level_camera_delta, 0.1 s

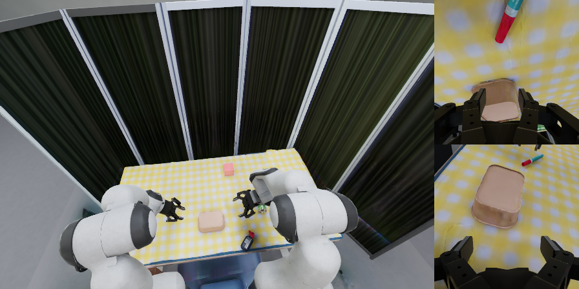R 87 1032 473, -74 67 -6, -28 -23 93, 85. L -240 1042 448, 62 78 4, 9 -12 99, 44. Camera 1138, -2 72 70, 100 3 0

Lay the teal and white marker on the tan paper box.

R537502497520486485501 L467496507505507526501
